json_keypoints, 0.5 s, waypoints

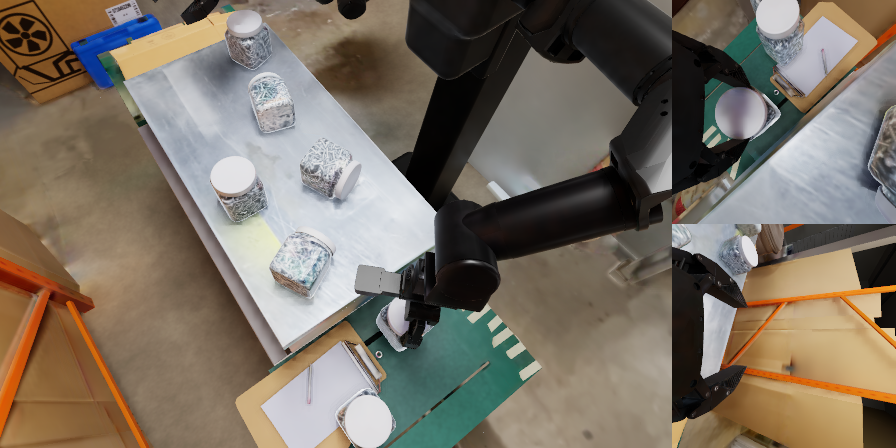R 487 -339 400, 93 25 -28, 26 -97 1, 103. L 380 435 123, 1 0 -100, -71 -70 -1, 90. Camera 619 487 929, -26 -36 -90, -82 57 2
{"right": {"points": [375.6, -368.8, 433.4, 470.9, -279.7, 399.3, 503.1, -398.5, 400.8]}, "left": {"points": [379.0, 434.6, 243.4, 341.3, 396.1, 122.8, 419.7, 473.8, 124.0]}}

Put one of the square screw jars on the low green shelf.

{"left": {"points": [380.5, 428.3, 208.9, 347.7, 396.1, 88.8, 413.2, 461.0, 89.0]}}
